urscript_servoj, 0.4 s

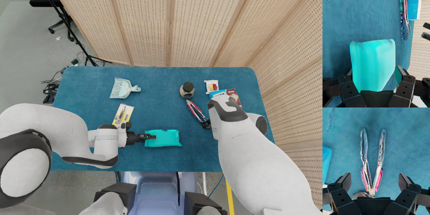R joints 60 21 -55 -141 86 150 25, 506 -214 96, 32 29 -90, -67 75 0, 76. L joints 29 25 -24 -152 -92 128 39, 366 91 43, 19 -86 -47, 10 -46 88, 60. Camera 240 16 860, 37 5 -93, 13 -99 0
servoj([1.0440, 0.3578, -0.9584, -2.4677, 1.4960, 2.6187, 0.4324]) # right
rq_move(27) # right
servoj([0.5029, 0.4281, -0.4229, -2.6475, -1.6131, 2.2342, 0.6831]) # left
rq_move(75) # left

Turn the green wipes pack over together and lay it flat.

servoj([1.0391, 0.3809, -0.9562, -2.4517, 1.4983, 2.6137, 0.4371]) # right
servoj([0.5030, 0.4085, -0.4275, -2.6571, -1.6142, 2.2336, 0.6745]) # left
rq_move(76) # left
